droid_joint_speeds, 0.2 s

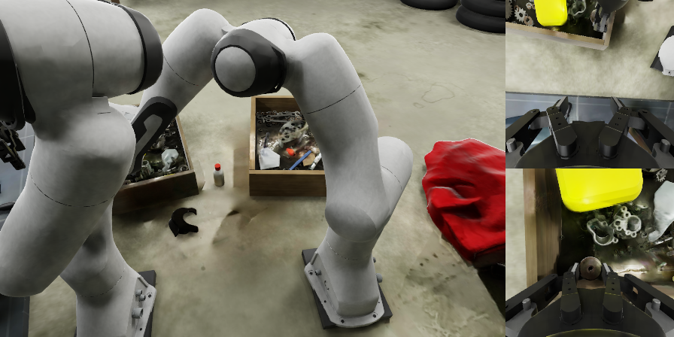R joints 45 37 18 -101 -28 140 24, 339 303 87, 16 3 -99, 20 -98 1, 37. L joints 69 -36 -32 -154 -21 120 78, 292 503 273, 0 0 -100, -94 -34 -1, 70. Camera -356 -4 794, 70 -10 -71, -14 -99 0

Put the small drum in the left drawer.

[-0.01, 0.00, 0.00, 0.00, 0.01, 0.00, -0.01, 0.94, 0.00, 0.00, 0.00, 0.00, 0.00, 0.00, 0.00, 0.18]
